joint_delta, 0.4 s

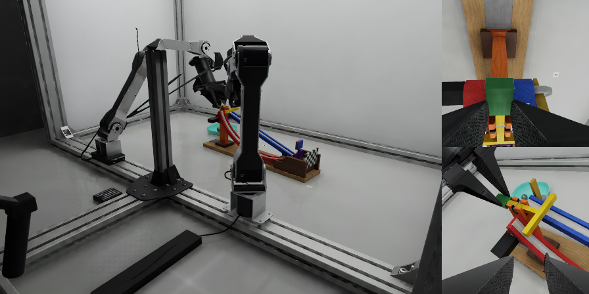R joints 42 91 65 -11 -4 21, 334 23 216, 53 58 -62, 51 -80 -31, 26. L joints -8 126 119 -80 30 -93, 420 148 179, -3 -50 -86, 100 -9 2, 20. Camera -594 -693 500, 72 59 -36, 63 -78 0

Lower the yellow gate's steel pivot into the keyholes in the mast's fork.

R500500500500500500499 L499501499501499500521
